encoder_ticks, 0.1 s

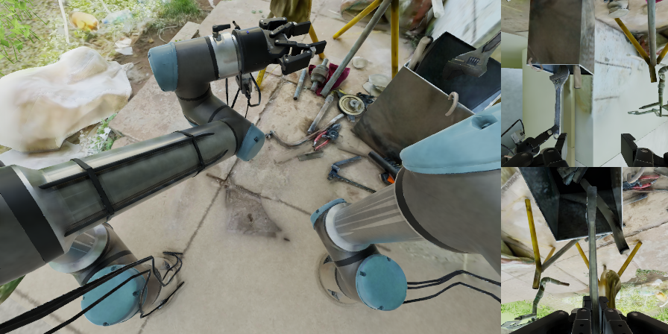R joints 23 -94 68 -64 -38 -96, 477 -561 593, 72 30 -62, -45 89 -9, 11. L joints 46 -79 110 -211 -118 0, 475 -141 475, 31 -95 0, 95 31 0, 62. Camera 64 11 736, 41 -4 -91, -4 -100 2
2305,975,2824,1322,1612,952,11,2573,1150,3302,-354,701,2048,62

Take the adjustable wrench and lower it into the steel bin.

2316,879,3091,1099,1602,969,0,2573,1150,3302,-354,701,2048,61
